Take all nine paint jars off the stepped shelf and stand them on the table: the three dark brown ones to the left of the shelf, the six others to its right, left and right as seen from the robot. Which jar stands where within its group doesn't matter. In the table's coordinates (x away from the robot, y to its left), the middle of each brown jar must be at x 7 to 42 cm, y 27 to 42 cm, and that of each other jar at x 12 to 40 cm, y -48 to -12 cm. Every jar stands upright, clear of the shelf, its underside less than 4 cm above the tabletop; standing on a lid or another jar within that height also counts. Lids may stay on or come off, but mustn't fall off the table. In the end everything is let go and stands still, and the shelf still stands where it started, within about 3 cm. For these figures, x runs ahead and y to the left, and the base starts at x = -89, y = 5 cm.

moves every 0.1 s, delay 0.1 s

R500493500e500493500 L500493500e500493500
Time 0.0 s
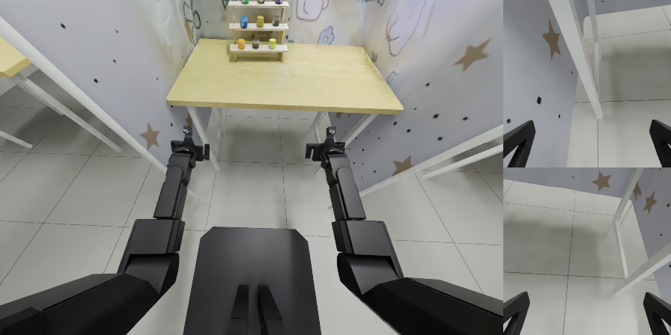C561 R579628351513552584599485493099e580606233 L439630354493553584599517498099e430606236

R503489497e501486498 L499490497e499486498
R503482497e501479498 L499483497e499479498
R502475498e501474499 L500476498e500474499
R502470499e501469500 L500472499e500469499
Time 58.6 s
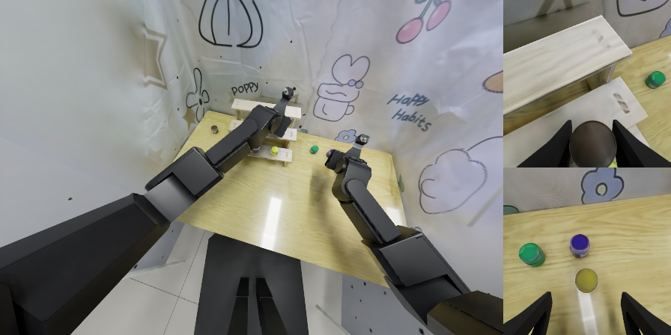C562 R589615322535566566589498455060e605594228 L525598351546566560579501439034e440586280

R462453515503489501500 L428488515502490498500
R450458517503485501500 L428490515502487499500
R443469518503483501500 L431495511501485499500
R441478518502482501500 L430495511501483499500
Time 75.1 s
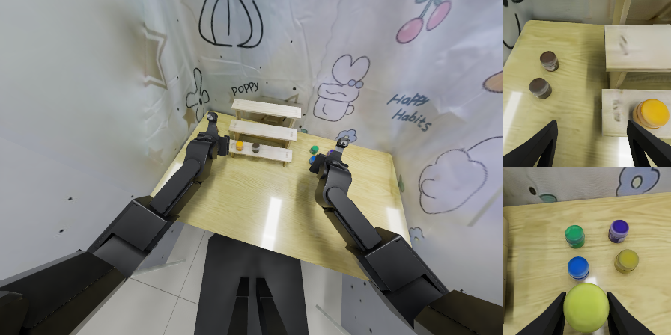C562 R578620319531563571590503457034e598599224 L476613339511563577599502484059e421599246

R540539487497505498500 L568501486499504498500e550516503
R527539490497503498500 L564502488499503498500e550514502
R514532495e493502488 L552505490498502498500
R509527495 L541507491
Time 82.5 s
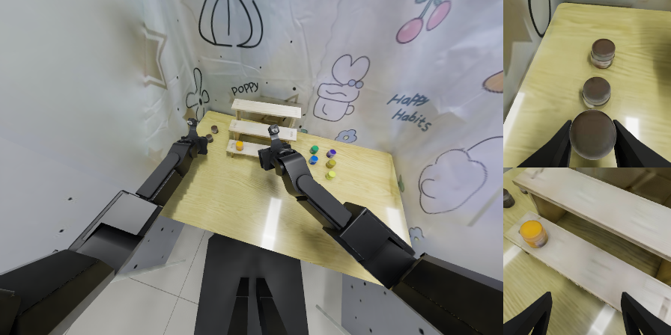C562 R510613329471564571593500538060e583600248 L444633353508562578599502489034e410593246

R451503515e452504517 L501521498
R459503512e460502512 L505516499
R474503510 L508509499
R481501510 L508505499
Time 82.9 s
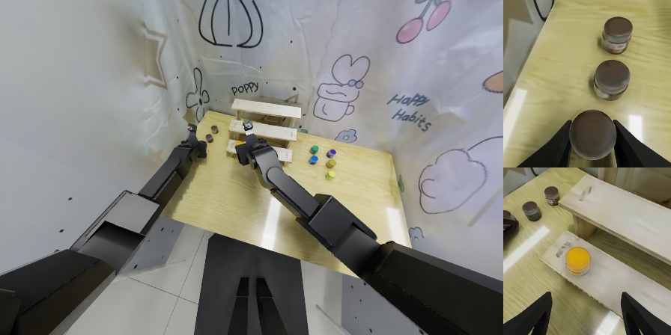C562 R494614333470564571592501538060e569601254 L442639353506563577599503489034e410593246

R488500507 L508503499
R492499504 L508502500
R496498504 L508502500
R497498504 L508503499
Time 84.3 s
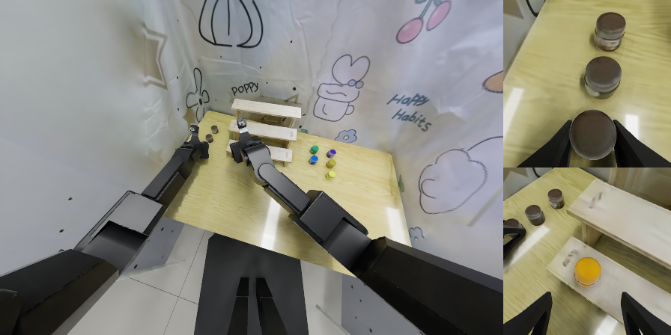C562 R491615335471563571592500538060e565601257 L444639353508563577599501489042e412594246

R494524517 L500499500500500500518
R495528520
R498526518 L500498499
R500522515 L500497499
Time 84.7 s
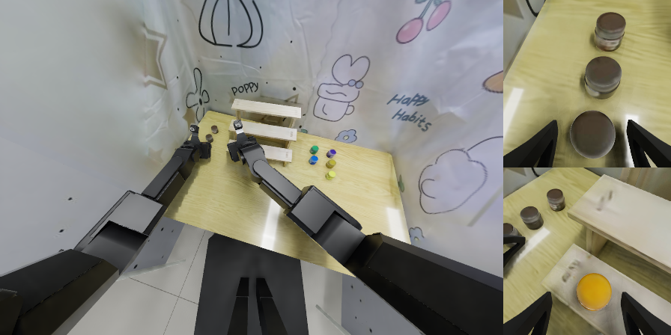C562 R487623342470564571592500539060e561600260 L444639353508563577599501489059e412594246

R502512509499501500495 L500490497
R503505504499501500495 L499484494
R504500502499501501490e505496505 L499475491
R503499502499501501490e505496506 L495471492
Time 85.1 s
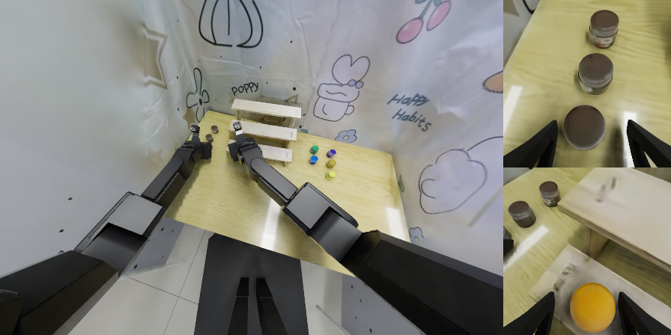C562 R486627343469565570592502538052e560599261 L447637350509565575599499489059e411594244

R503498502501500499490 L491472494
R505502500501500498490 L491476496
R505503499500500499490 L493484497
R503502499499500500490 L493486497
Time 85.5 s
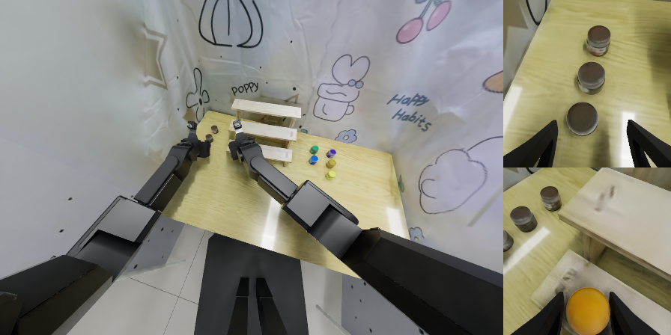C562 R487626344470564571592501539035e560598262 L447630349510564576599499488059e409594242

R501500499499500500490 L491487496
R501500499500500500495 L491485497
R500500499500500500495 L491486497
R500500499500500500495e504495506 L492487497
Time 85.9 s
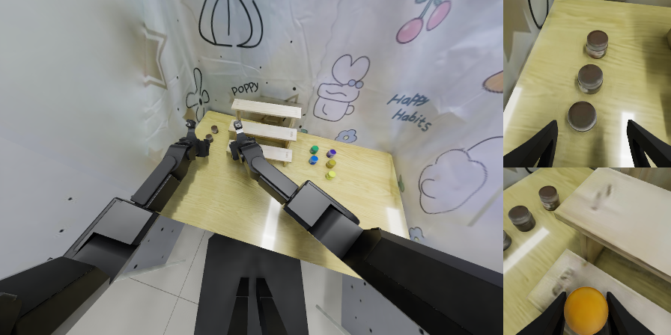C562 R487626344470563571592500539034e561598263 L446627347509564576599499488059e408593241

R500500500499500500505e504495507 L492487497
L492488498
L492491499
L492494499
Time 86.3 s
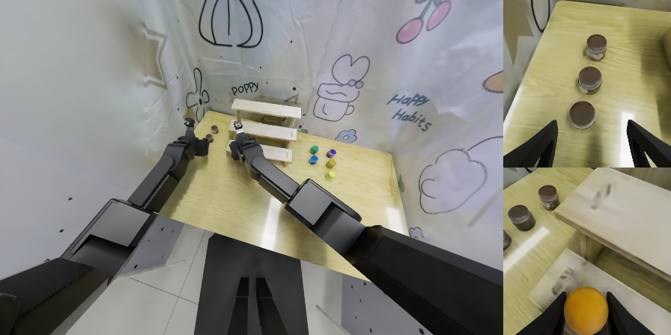C562 R487626344470564571592501539034e562597264 L446625347510564576599499488059e408593241

L492495499
L492495499
L491494500
L493496500
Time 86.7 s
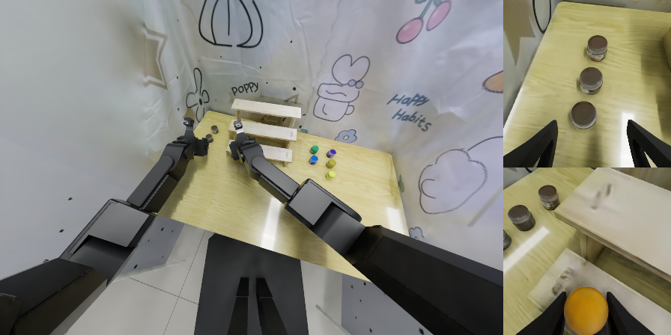C562 R487626344470564571592501539034e562597264 L445624347509564577599500489059e407593240

L497497500
hold
hold
R501494497
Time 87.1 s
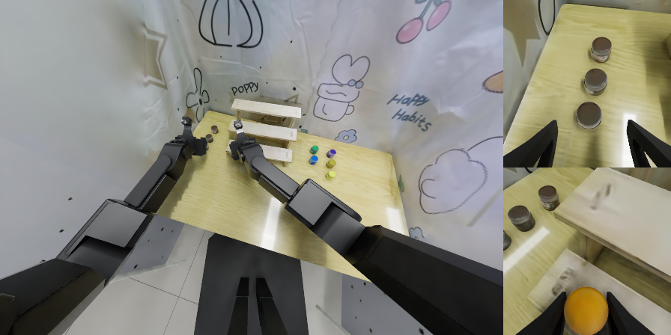C562 R487626344470564571592501539034e562597264 L444624347509564577599500489059e406592240

R502489495
R508477492
R514467490503499501500
R530465488505500502500
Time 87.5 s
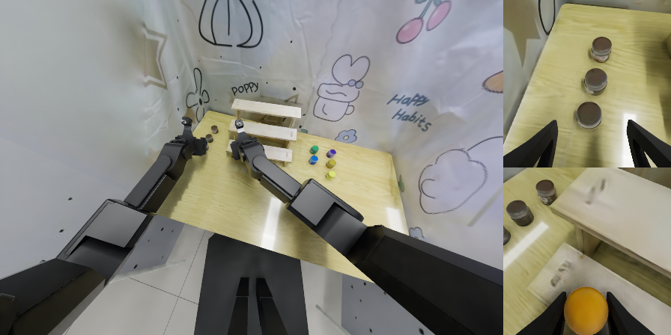C562 R491622342472566569593500538034e567597263 L444624347508564577599500489059e406592240

R542471484504500502500
R558482482502506501500
R566484485503513501500
R560485486504516502500
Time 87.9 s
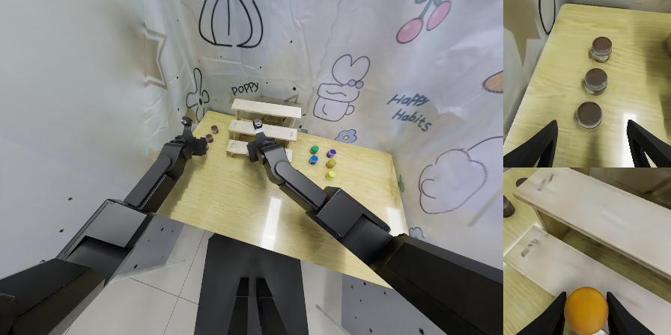C562 R512618336479566572596499529034e580598256 L444624347508564577599500489059e406592240

R553487485503517502500
R549488488502518502500
R547488489503518502500
R549490489503519501500e506505471
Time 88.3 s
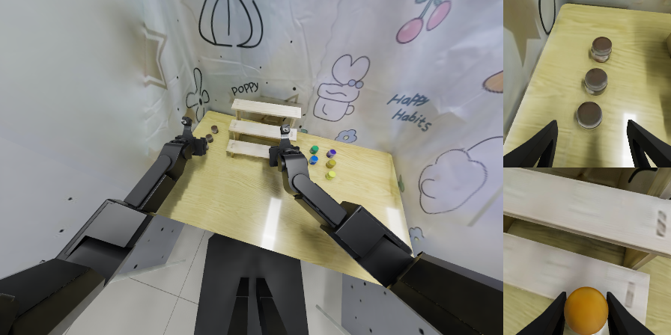C562 R532617330498565576600499503034e587600244 L444624347508564577599500489059e406592240

R550493488502519501500e506505470
R555500487502519502500
R558502487503517501500
R561515486502513500500
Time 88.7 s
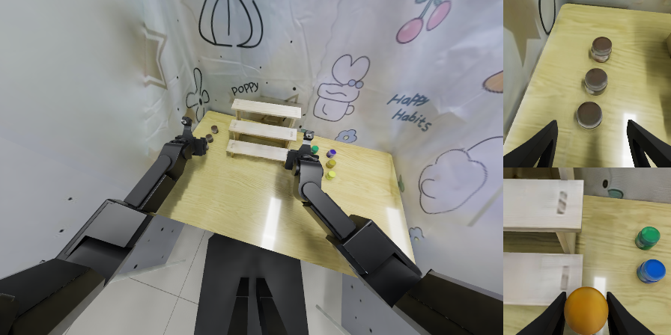C562 R553620325517565574597500478034e590601233 L444624347508564577599500489059e406592240

R557524487502509500500
R541530490500505499500
R527533494
R512525498
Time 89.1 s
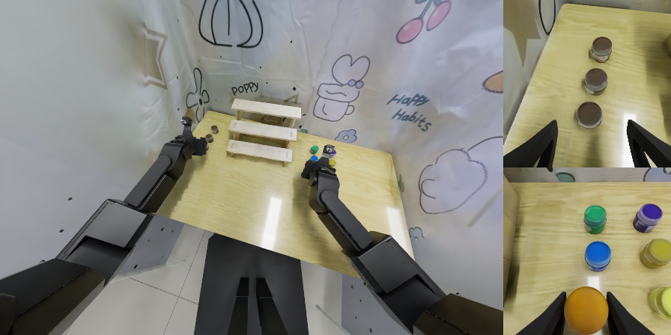C562 R568632321521564573596501471034e595600224 L444624347508564577599500489059e406592240

R508520498e492503490
R503513499e492503492
R500510499
R500503500
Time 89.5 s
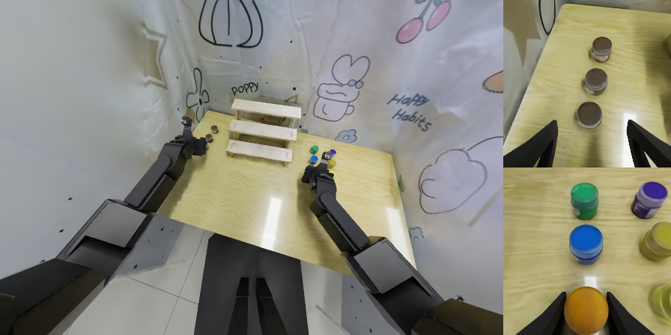C562 R570639321523564573596500470034e594601221 L444624347508564577599500489059e406592240

hold
hold
hold
hold
hold
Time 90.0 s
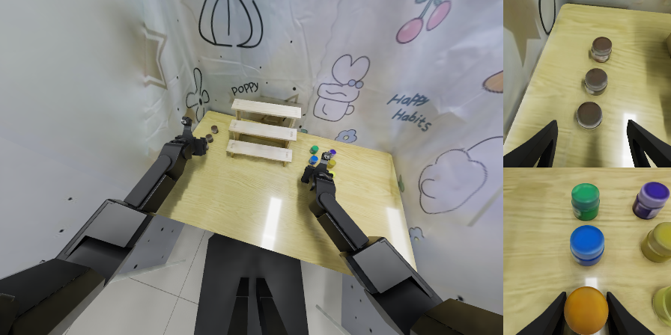C562 R570639321523564574595500470034e593601221 L444624347508564577599500489059e406592240

hold
hold
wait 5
R499500499500500500527
R499500499500500500527
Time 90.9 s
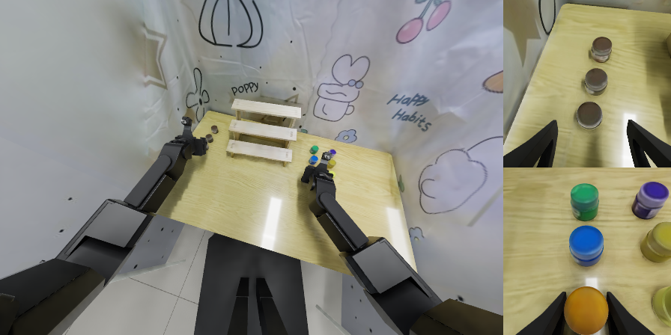C562 R570640321523564573595500470042e593601221 L444624347508564577599500489059e406592240

R499498501501500500518
R498493505
R499493505
R499494504
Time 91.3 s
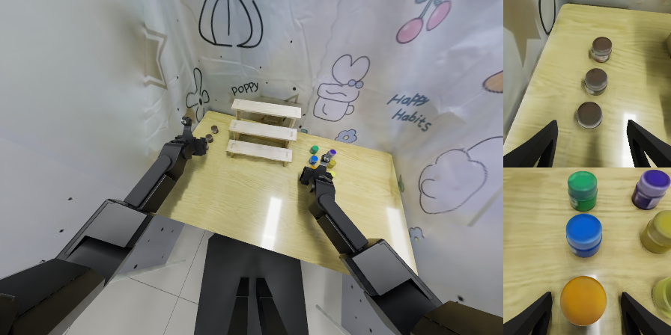C562 R570641320523565572595500470060e593602220 L444624347508564577599500489059e406592240

R499495502
R499492499
R498487497
R497476494
R496468491
R494459486
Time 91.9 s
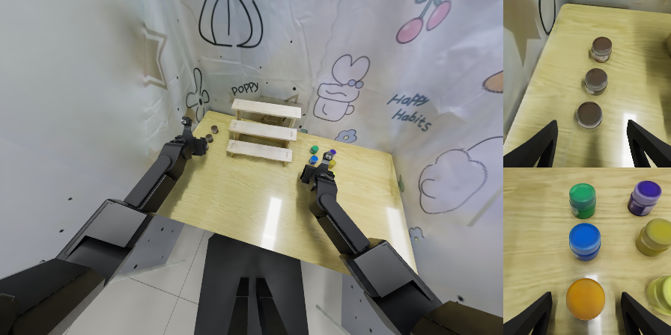C562 R569634319524565572595501468060e594601219 L444624347508564577599500489059e406592240

R493455482
R492456483502497500500
R492460486502497500500
R494470487
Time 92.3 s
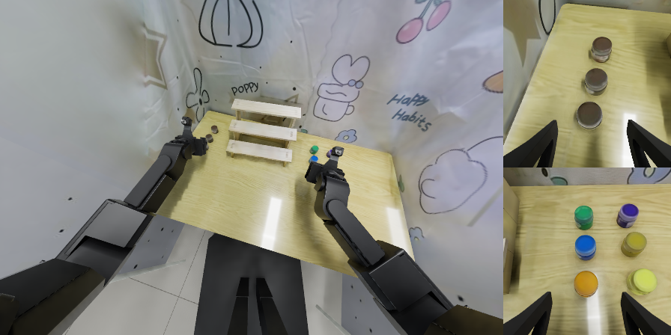C562 R568619312524565572595500468060e597600219 L444624347508564577599500489059e406592240

R494476490
R497486494
R499494497e500499496
R500499498e500499496
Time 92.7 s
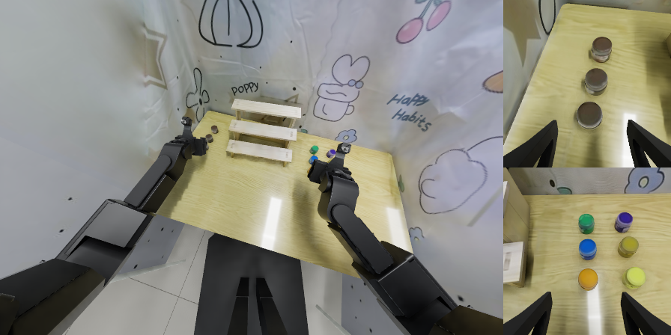C562 R566613310522564573595501470060e598599219 L444624347508564577599500489059e406592240

R501499497
R502498499
R501498499
R501498499
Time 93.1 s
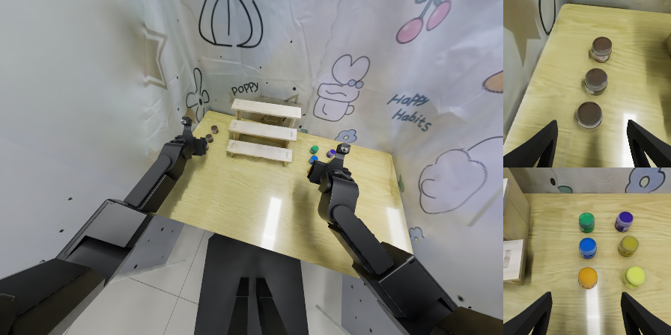C562 R566613310523564573595500470060e598599218 L444624347508564577599500489059e406592240

R501498499
hold
hold
hold
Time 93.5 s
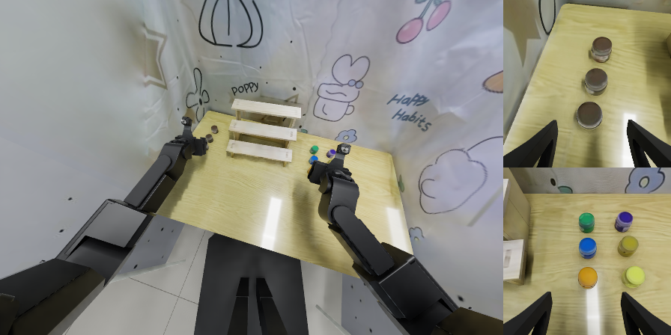C562 R566613310523564573595501470060e598599218 L444624347508564577599500489059e406592240

hold
hold
hold
hold
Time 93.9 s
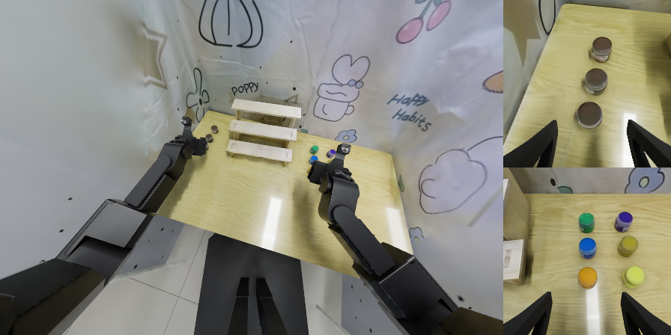C562 R566613310523564573595501470060e598599218 L444624347508564577599500489059e406592240

hold
hold
hold
hold
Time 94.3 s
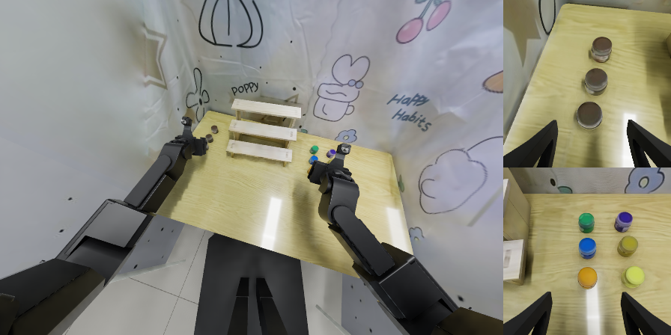C562 R566613310523564573595500470060e598599218 L444624347508564577599500489059e406592240

hold
hold
hold
